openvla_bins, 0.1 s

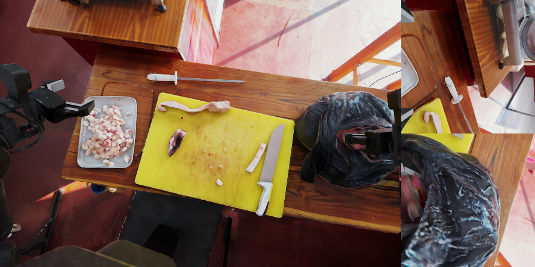R 479 7 583, 7 -11 99, 99 -12 -8, 64. L -350 -126 569, 43 -54 72, 85 52 -12, 107. Camera 734, 0 -19 -98

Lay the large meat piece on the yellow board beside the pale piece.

122 129 118 128 128 128 56 128 128 128 128 128 128 255
